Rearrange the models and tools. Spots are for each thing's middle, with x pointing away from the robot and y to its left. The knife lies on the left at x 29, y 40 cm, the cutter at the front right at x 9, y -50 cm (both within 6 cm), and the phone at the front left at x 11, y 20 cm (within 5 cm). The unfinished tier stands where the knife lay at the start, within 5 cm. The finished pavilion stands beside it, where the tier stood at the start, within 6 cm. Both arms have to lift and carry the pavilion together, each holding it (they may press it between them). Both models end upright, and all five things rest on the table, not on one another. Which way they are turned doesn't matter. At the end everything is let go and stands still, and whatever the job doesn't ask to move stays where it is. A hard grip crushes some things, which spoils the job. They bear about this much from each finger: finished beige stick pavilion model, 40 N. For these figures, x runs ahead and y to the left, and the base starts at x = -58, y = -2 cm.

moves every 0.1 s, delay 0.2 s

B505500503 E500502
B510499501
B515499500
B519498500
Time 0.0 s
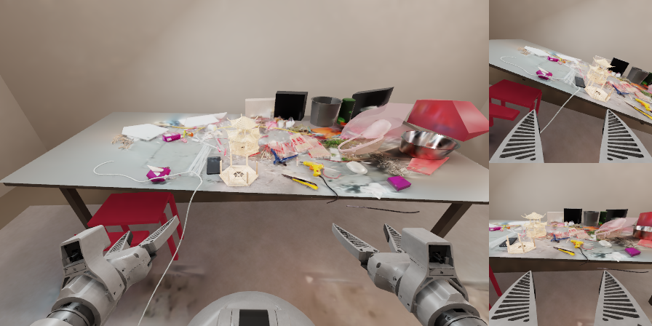C533 R574605338503534594600498497119e549566176 L441607339500536593595470512119e456565176 E500533

B521498500
B522497500
B522497500
B522496500
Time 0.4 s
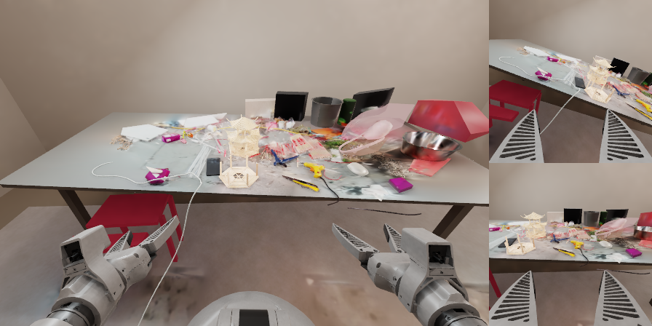C532 R574603340502534594600498498119e551564177 L441604340499536593595470513119e457563177 E500533

B522496500
B522496500
B522496500
B522496500
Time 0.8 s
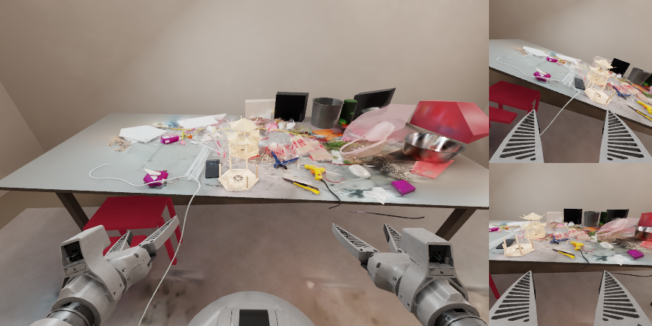C533 R572607337503534594600498498119e548568174 L439609337499536593595470512119e455567174 E500533

B522496500
B522496500
B522496500
B522496500
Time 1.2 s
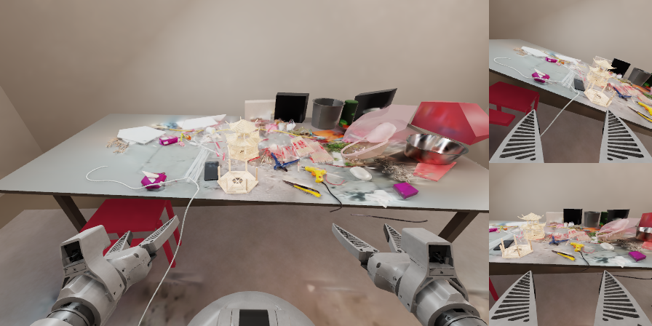C533 R573605336503534594600498497119e548566174 L440606337500536593595470512119e455565174 E500533

B522497500
B522497500
B523497500
B523496500
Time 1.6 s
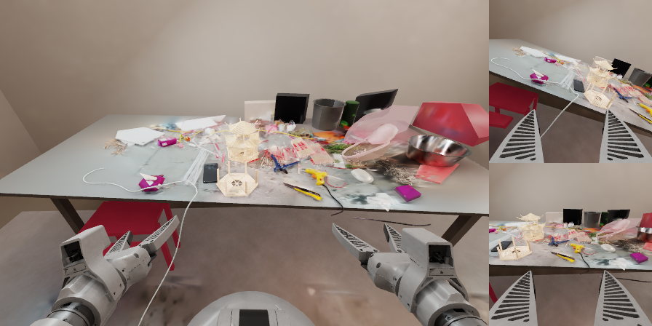C533 R573605335504534594600498497119e548566173 L440606336500536593595470511119e454565173 E500533

B523496500
B522496500
B522496500
B522496500
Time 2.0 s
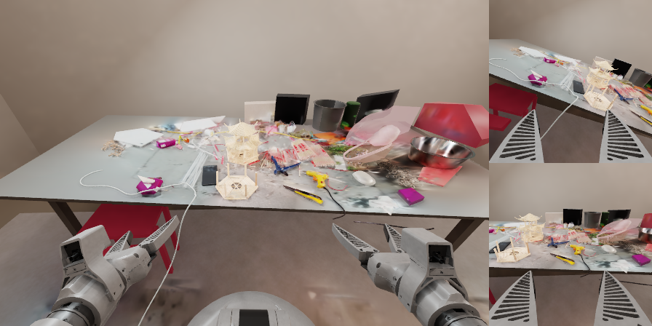C533 R572604341504534594600498497119e545565179 L438606343500536593595470511119e452564180 E500533

B522496500
B522496500
B522496500
B522496500
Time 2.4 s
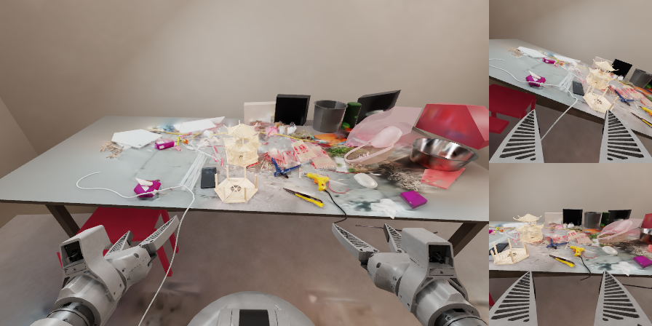C532 R571603337503534594600498497119e546564174 L437605337500536593595470512119e452563174 E500533

B522496500
B522496500
B522496500
B522496500
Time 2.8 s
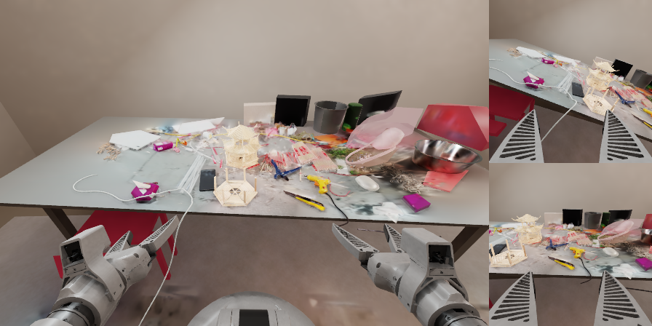C533 R576604339502534594600498498119e553564176 L443605338499536593595470513119e460564175 E500533

B522496500
B522496500
B522496500
B522496500
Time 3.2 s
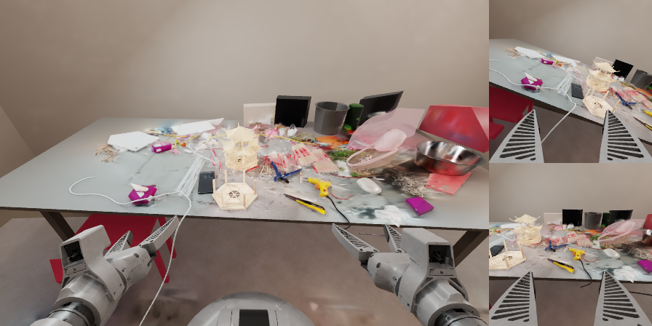C532 R572605341503534594600498497119e546566178 L438606341500536593595470512119e453565178 E500533

B523496500
B523496500
B523496500
B522496500
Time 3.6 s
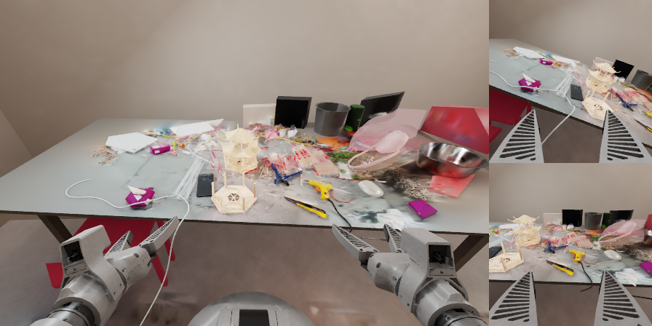C533 R574604333504534594600498496119e548565171 L441606336501536593595470511119e454564172 E500533

B522496500
B522496500
B522497500
B522497500
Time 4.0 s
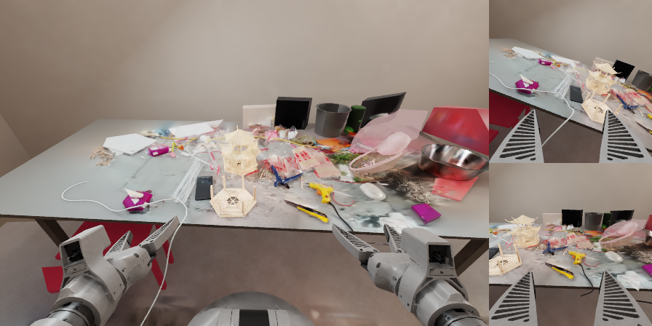C532 R575605336505534594600498496119e547566175 L441607340501536593595470510119e454565176 E500533

B522497500
B522496500
B522496500
B522496500
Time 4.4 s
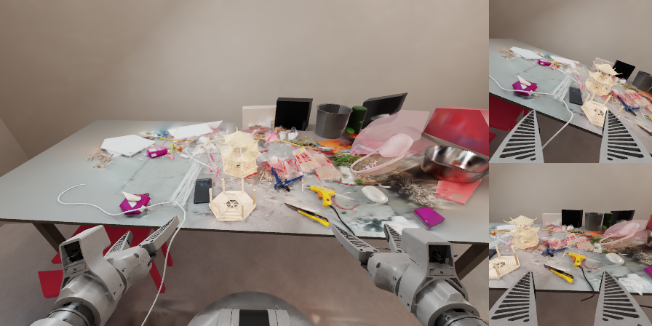C533 R574605337503534594600498498119e550566174 L441606337499536593595470512119e457565173 E500533

B522496500
B522496500
B522496500
B522496500
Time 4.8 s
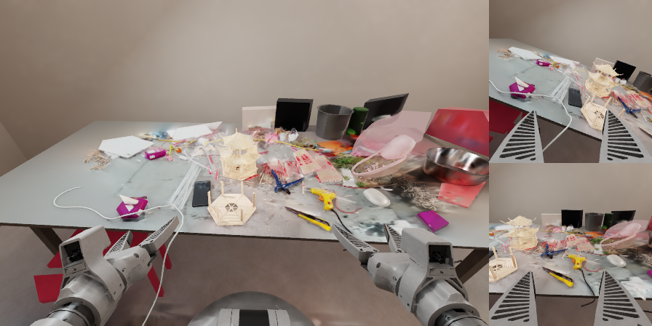C533 R572600333504534594600498496119e545561171 L438601335501536593595470511119e452560172 E500533

B522496500
B522496500
B523496500
B523496500
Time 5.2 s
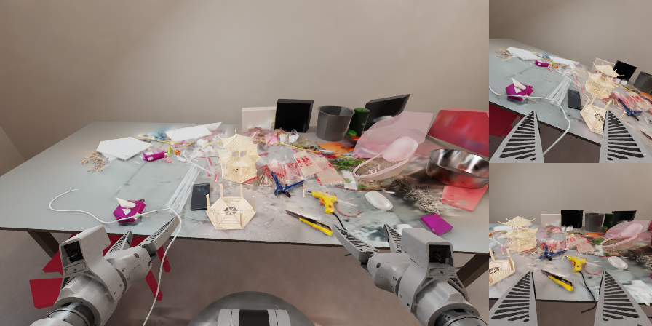C532 R571604338503534594600498497119e545565175 L437605338500536593595470512119e452564175 E500533

B523496500
B522496500
B517497500
B512497500
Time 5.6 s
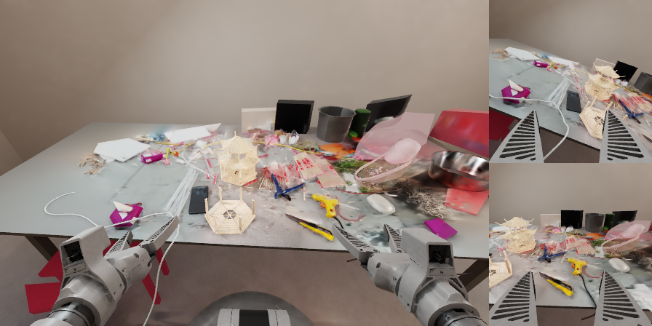C533 R572608335503534594600498497119e547568173 L439609336500536593595470512119e454567173 E500533

B507498500
hold
hold
hold
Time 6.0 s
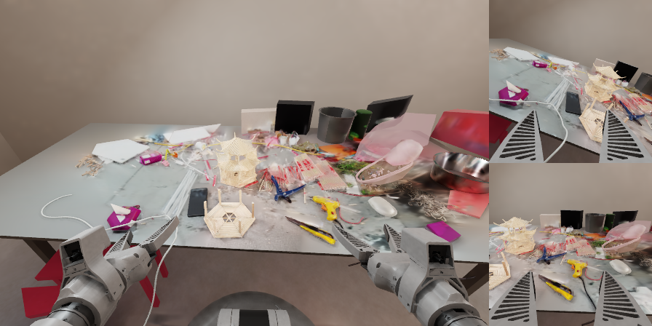C533 R572605335504534594600498496119e546566173 L439606337501536593595470511119e453564173 E500533

hold
R495504512499499500489
R490509524497498500489
R484509537497497500480
R482507544497497499486
R481509548496496499479
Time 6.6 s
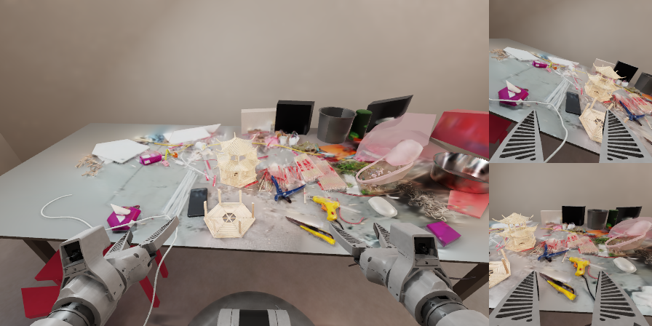C533 R569609342502539592600499499099e549578183 L439606337501536593595470511119e453564173 E500533

R481510551496496499487
R480510555496496499480
R480511557496496499487
R480511558496496499482
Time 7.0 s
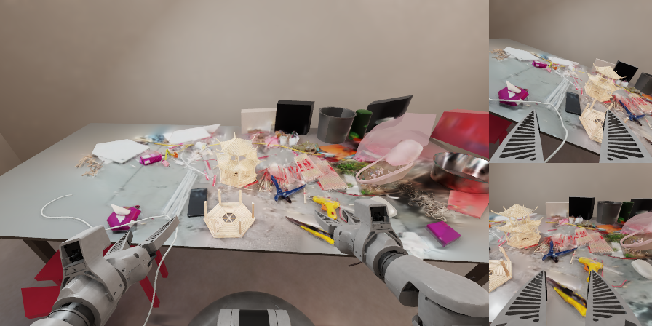C533 R561616361497546589600499504070e553598208 L439606337501536593595470511119e453564173 E500533

R479512559496497499490
R479512560496497499488
R479512560496496500493
R478513560495496500492
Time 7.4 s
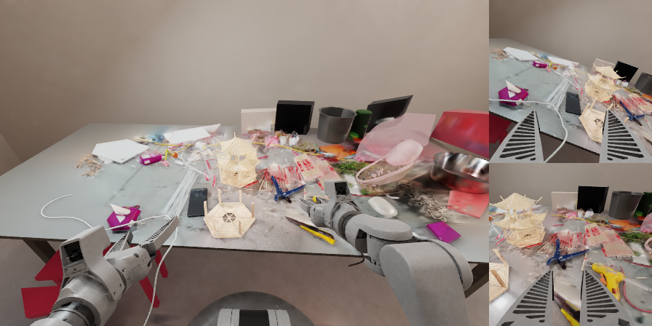C533 R554622380493552585600499509050e554606234 L439606337501536593595470511119e453565173 E500533

R475513559495496500500
R474512558496496500500
R474511556496496501500
R479507545497497501500
